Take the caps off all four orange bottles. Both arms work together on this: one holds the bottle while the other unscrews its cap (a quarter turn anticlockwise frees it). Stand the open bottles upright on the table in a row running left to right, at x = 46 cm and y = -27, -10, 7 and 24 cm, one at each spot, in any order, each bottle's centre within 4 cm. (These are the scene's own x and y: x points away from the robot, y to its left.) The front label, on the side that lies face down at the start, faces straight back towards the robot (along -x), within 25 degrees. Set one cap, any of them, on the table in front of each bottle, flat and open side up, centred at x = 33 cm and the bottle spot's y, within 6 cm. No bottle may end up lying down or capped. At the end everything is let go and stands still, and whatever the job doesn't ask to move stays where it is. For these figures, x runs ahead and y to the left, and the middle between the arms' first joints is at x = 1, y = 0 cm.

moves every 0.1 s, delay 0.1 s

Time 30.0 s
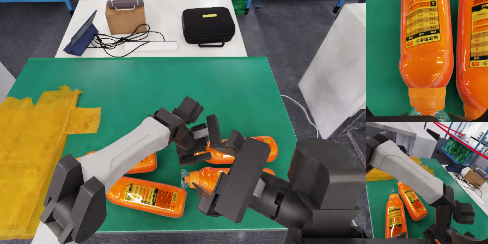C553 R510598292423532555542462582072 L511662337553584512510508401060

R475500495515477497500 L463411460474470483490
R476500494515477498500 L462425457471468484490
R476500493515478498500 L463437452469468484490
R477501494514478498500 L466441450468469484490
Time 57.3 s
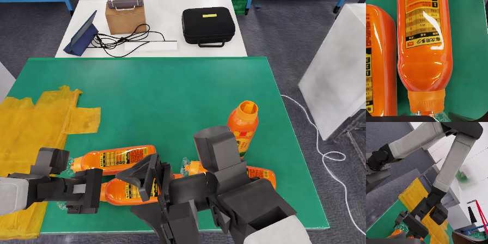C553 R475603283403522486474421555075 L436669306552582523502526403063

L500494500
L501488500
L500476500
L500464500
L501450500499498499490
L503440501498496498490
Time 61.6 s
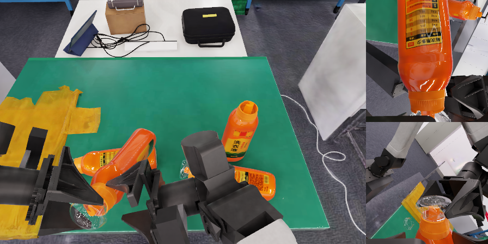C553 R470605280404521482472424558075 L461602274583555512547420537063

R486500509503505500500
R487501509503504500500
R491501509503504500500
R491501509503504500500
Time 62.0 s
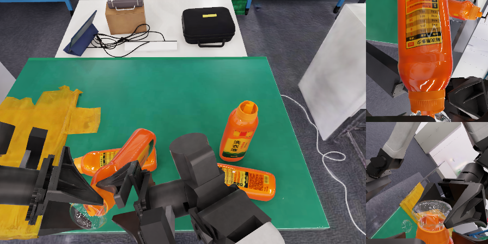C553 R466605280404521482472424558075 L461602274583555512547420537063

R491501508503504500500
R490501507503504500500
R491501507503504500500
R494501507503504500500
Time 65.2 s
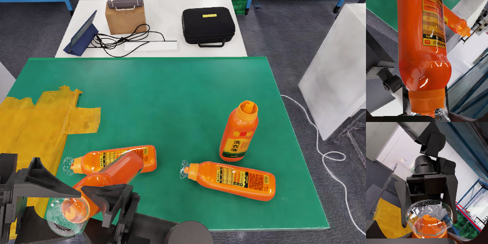C553 R456599276404481522529439574049 L457593270586546521517434573063

R497475491484523521490 L497468497473482485490
R498478493486520517490 L498470498476485486490
R499481494488517514490 L498473498478487488490
R499486496492510509490 L498472497483491491490
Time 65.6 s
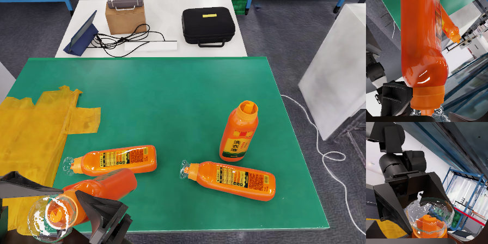C553 R454593272418469547557458571049 L457585267586542529496448586063

R498490499495505505490 L497468496488494494490
R498493501498502503490 L497463493493497496490
R497493501 L496462491495497497490
R498490501 L496478494492498498490
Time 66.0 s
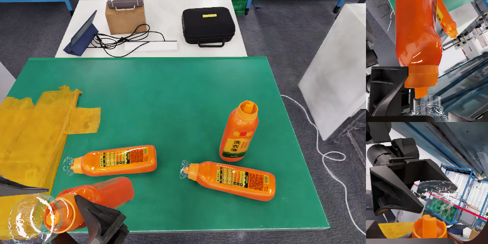C553 R453593271422468554563464569049 L457575264587538530490452587063

R499488501 L497492497491498499490
R499488500 L498500500491498499490
R499489500 L498501503493498500490
R500493500 L498500503494498500490
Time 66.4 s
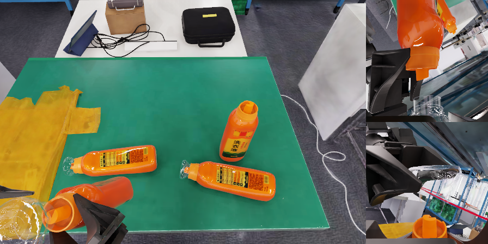C553 R453592271423467554563465569049 L456571261588537530489454588063

R500496500 L498501503494498500490
R500498500 L498500503495498500490
L498499502497499500490
L499498501
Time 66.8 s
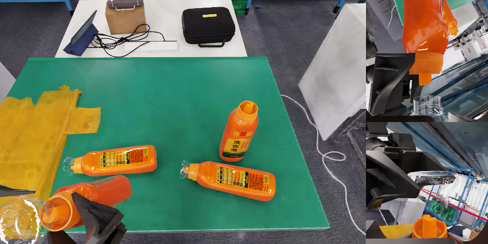C553 R453591271423467554564465569049 L456572262587539529488458590063

hold
hold
hold
R507501503 L500502503505501501490
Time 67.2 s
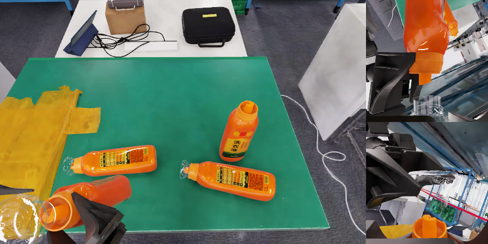C553 R453590271423467554564465569049 L456571262587539529488459591063

R513504507499501500490 L500505505510502503490
R527509513498503501490 L501511511519505505490
R539515517497504501490 L501518517528508508490
R550522520496505500490 L502530525537510510490
R552526521495504499490 L502539529542512513490
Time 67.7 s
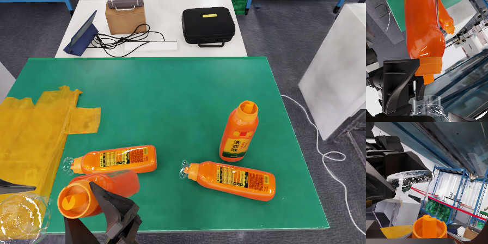C553 R461589276428464559569469565049 L456573264587538531493447584063

R551524520494504499490 L503547530547514514490
R549524517493503499490 L503549532552514515490
R546524514492502498490 L504555533554514516490
R545525513490502498490 L504555532556514517490
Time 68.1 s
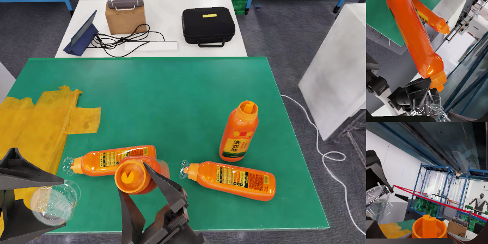C553 R480589286437461567578474557049 L456586274588536532510421561063

R544526512489502498490 L505556533556513517490
R543527511488502498490 L504558535556513516490
R542529509487502499490 L505560535556513516490
R540529508486501499490 L505560535557513516490
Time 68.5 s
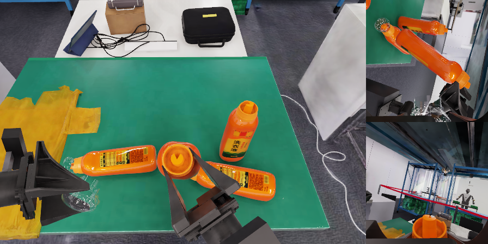C553 R499587292447461575585478549049 L458602283588533534528406518063

R540527506485501500490 L505560535557512516490
R540524505485502501490 L505558535558512515490
R540518503486502502490 L506558535558512515490
R540510502487502503490 L506557534558512515490
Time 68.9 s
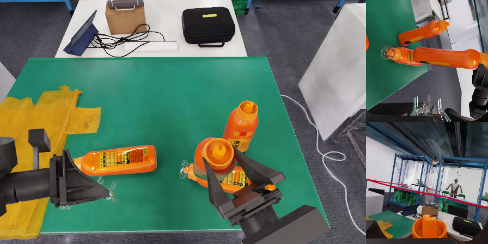C553 R516590296456468584590484541049 L459619291589529534539412472063

R541502500488503503490 L506556533558512515490
R542498499489503504490 L506555533559512515490
R545499498488504504490 L506556533559512515490
R548503498487505505490 L507557532559512514490
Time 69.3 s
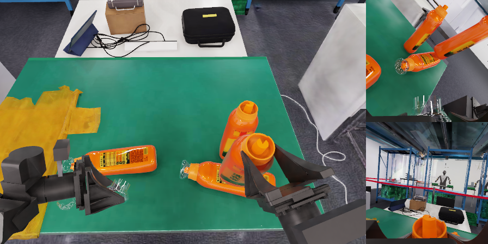C553 R534587297467473590595489531049 L462637297591526533541440432063

R549506498486505506490 L506555530555510513490
R548507497486504507490 L505552527551509511490
R538507496488502506490 L504539523542506508490
R529506496490501506490 L503528519534503505490
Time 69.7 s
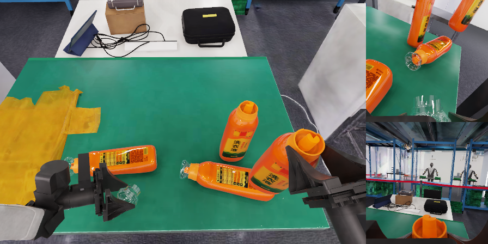C553 R553585297480480596598494519049 L464658302592525530536474410063

R518508496492499505490 L502516515525501502490
R514506496493499504490 L501511511519500501490
R511507496494500504490 L501507507514499501490
R510507496495500504490 L501505506512499501490
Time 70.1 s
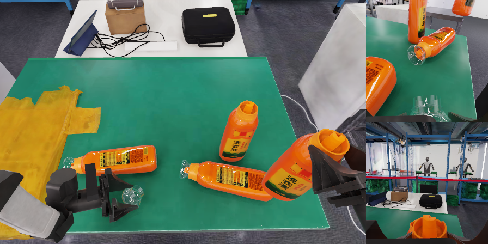C553 R561584297483485597599498516049 L465667304592522531534490406063

R506508497496499504490 L501502505510499501490
R503509498496499504490 L501500503508499501490
R501508499497499504490 L501498503507499501490
R500506499497499503490 L501498502506499501490
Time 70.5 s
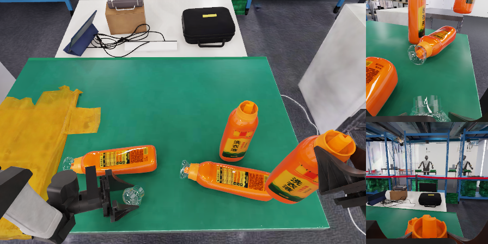C553 R563584296484486598599499516049 L465668305593520532534494406063

R500506499497499503490 L501499502505499501490
R500506499497499503490 L501499501505499501490
R501506499497500502490 L500500500504499501490
R501505499
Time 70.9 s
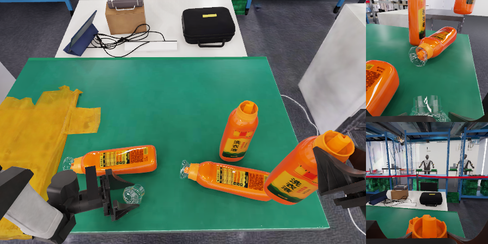C553 R562585296483488598599500517049 L465667305592520533534498406063

R501503499 L499501498
hold
hold
hold
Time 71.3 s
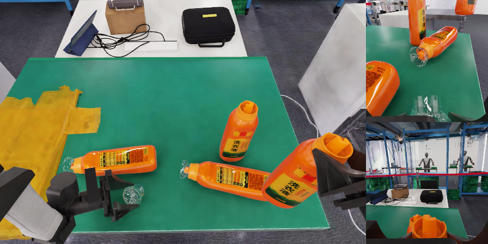C553 R563586296484489598599503516049 L465667305592520534535500406063

hold
L500501499499500500514
L500501499499500500512
L500501499499500500511
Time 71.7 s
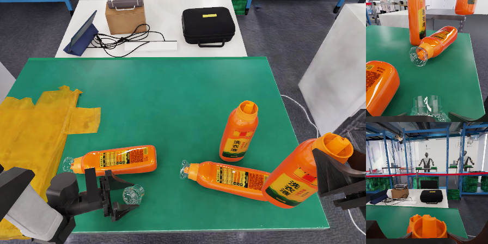C553 R563586296484489598599503516049 L465667305592520534535500406068

hold
hold
hold
hold
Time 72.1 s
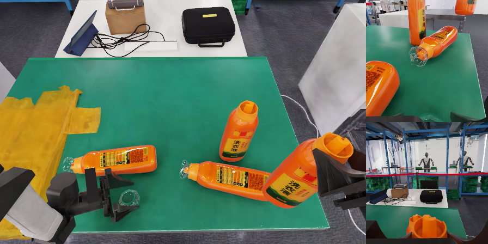C553 R563586296484489598599502516049 L465667305592520534535500406074

hold
L500494500
L500487500
L502473501
L503458503500501501500
L508454508500503505500
L511460509498505509500
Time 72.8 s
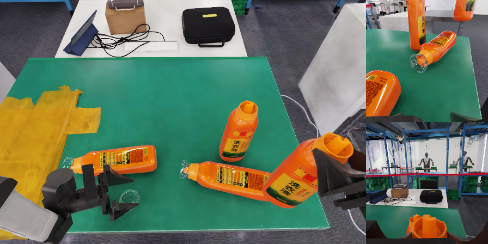C553 R563586296484489598599502516049 L466659306592519533534502406074

L515476513495507514500
L516487514492507518500
L515496512491509522500
L514498510491510525500
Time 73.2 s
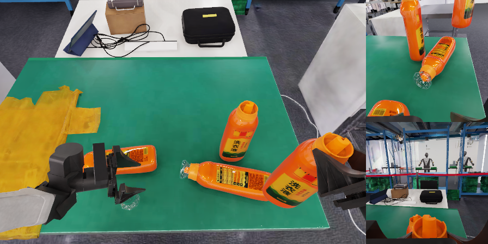C553 R563586296484489598599502516049 L473648313592528527525508404074

L513498510492512527500
L512503510491513529500
L510512507489514532500
L506515504488514534500
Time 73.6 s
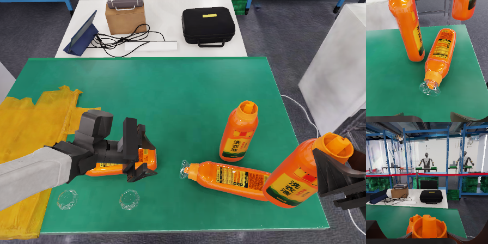C553 R563586296484489598599502516049 L484642323587547516511512401074

L504514500489515535500
L502512498491515534500
L503518494492515533500
L503525490492514531500
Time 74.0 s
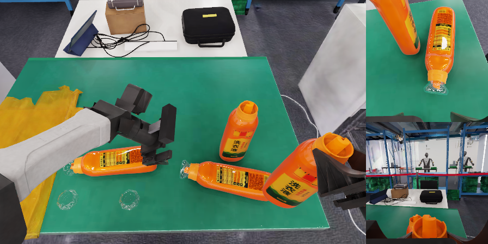C553 R563586296484489598599502516049 L494645330571570502493510401074

L501533485492510524500
L499537481492505517500
L492525483494502511500
L491510493497500506500
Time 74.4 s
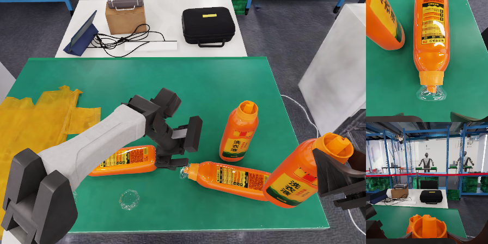C553 R563586296484489598599502516049 L499655327555583491480503402074

L492502497498499503500
L492501497498499503500
L492500497498499502500
L493500497498499502500
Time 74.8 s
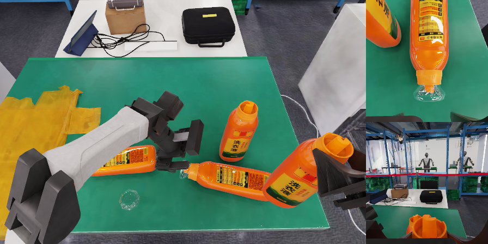C553 R563586296484489598599502516049 L499657327553584491480502402074

L493500497498500502500
L495500497
L497499498
hold
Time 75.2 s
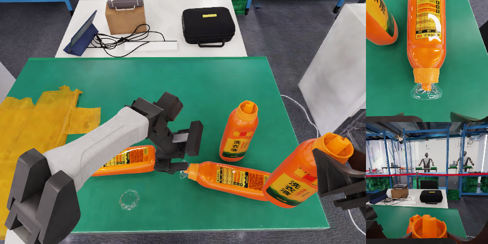C553 R563586296484489598599502516049 L498657326551585489480500402074

hold
L501498502
L501498502
L501498502
L501498502
L501499502
L501498502
L501498502
L501499502
L508508502
L514516502
L518522502
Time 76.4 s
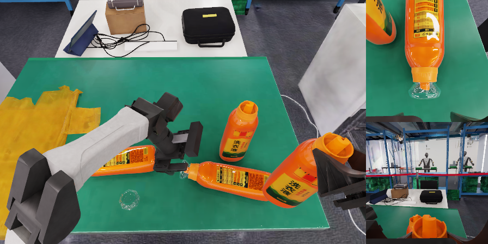C553 R563586296484489598599502516049 L498658325551585488479499402074

L516521503
L518519502
L518515503502498498500
L517514504502498498500
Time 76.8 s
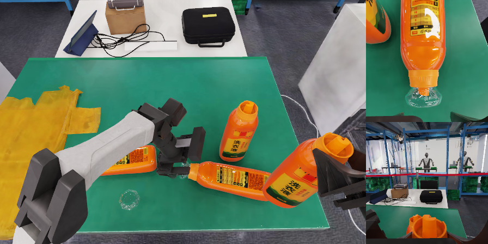C553 R563586296484489598599502516049 L500663325550586487478498402074

L516515503502498498500
L513514503
L513513503
L513514501
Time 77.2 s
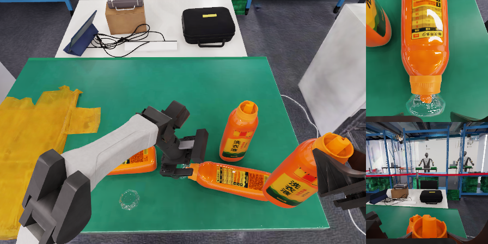C553 R563586296484489598599502516049 L502665325550586488478499402074

L513516500
L512516499
L511514499
L509512500
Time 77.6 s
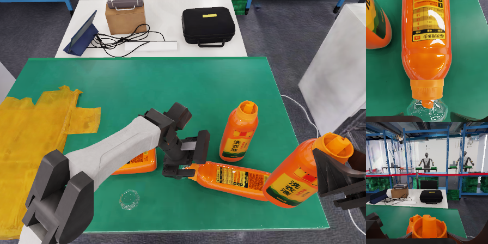C553 R563586296484489598599502516049 L503667325551586489478500402074

L507511500
L507510500
L507510500
L507510500
